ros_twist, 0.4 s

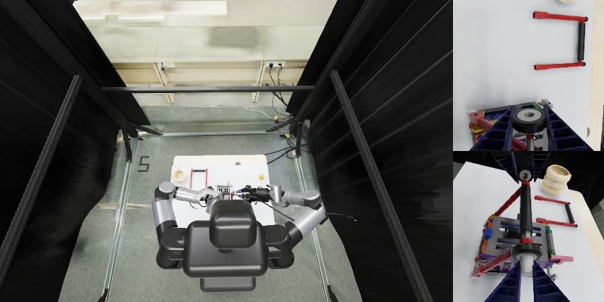R 294 -81 177, 14 87 -48, 96 0 28, 15. L 298 116 168, 34 26 -90, 94 -1 35, 36. Camera 40 -1 1440, 42 -1 -91, -2 -100 1

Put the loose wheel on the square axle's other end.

right_twist: {linear: {x: 0.000, y: 0.000, z: 0.000}, angular: {x: 0.00, y: 0.00, z: 0.00}}
right_gripper: {position: 0.000}
left_twist: {linear: {x: -0.002, y: -0.011, z: -0.002}, angular: {x: 0.00, y: 0.00, z: 0.00}}
left_gripper: {position: 0.000}
